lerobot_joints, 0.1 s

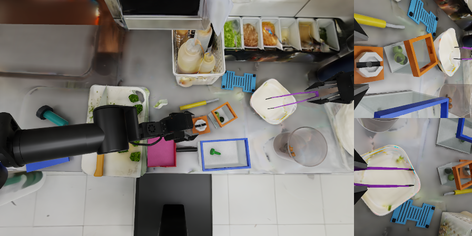R joints -81 -66 105 -54 -30 -34 76, 448 -455 159, -2 46 -89, 98 20 8, 26. L joints -68 37 -107 -109 61 18 2, 355 -72 68, 15 -76 -64, -98 -20 0, 62. Camera 293 -6 707, 14 -1 -99, 0 -100 1
{"right_j1.pos": -81.3, "right_j2.pos": -66.4, "right_j3.pos": 104.8, "right_j4.pos": -53.6, "right_j5.pos": -30.1, "right_j6.pos": -33.8, "right_j7.pos": 75.8, "right_grip.pos": 24, "left_j1.pos": -68.4, "left_j2.pos": 36.9, "left_j3.pos": -106.7, "left_j4.pos": -108.6, "left_j5.pos": 61.3, "left_j6.pos": 18.4, "left_j7.pos": 2.1, "left_grip.pos": 58}

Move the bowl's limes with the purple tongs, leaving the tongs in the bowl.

{"right_j1.pos": -79.5, "right_j2.pos": -65.7, "right_j3.pos": 105.2, "right_j4.pos": -52.5, "right_j5.pos": -32.5, "right_j6.pos": -31.0, "right_j7.pos": 74.9, "right_grip.pos": 20, "left_j1.pos": -68.4, "left_j2.pos": 36.9, "left_j3.pos": -106.7, "left_j4.pos": -108.6, "left_j5.pos": 61.3, "left_j6.pos": 18.4, "left_j7.pos": 2.1, "left_grip.pos": 59}
